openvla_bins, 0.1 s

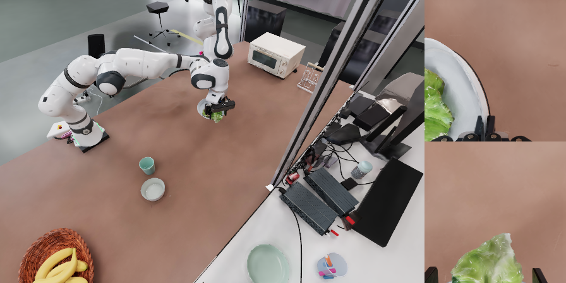R 31 -144 1210, -1 61 79, -95 24 -20, 89. L -6 -278 1343, 1 94 33, -3 -33 94, 4. Camera 1036, 0 -62 -79

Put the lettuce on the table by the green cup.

128 131 132 128 128 128 253 128 128 128 128 128 128 0
